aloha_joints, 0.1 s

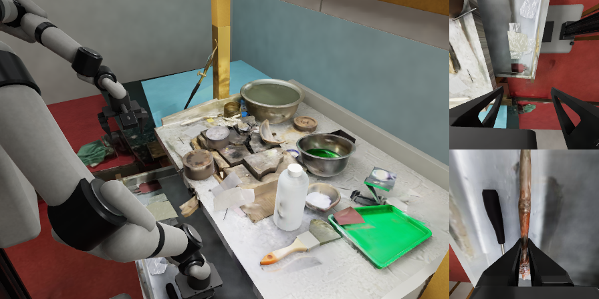R joints -37 50 -79 -80 -2 21 -37, 321 -278 28, -7 5 -100, 100 -4 -8, 12. L joints -55 72 -75 -141 -7 58 -57, 303 173 289, 0 -1 -100, -100 2 0, 89. Camera 149 -741 839, 39 72 -57, 88 -48 0
[-0.952, 1.258, -1.317, -2.468, -0.117, 1.006, -0.992, 0.99, -0.646, 0.874, -1.378, -1.396, -0.041, 0.369, -0.651, 0.14]

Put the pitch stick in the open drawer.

[-0.952, 1.258, -1.317, -2.468, -0.117, 1.006, -0.992, 1.00, -0.635, 0.846, -1.357, -1.355, -0.055, 0.354, -0.663, 0.00]
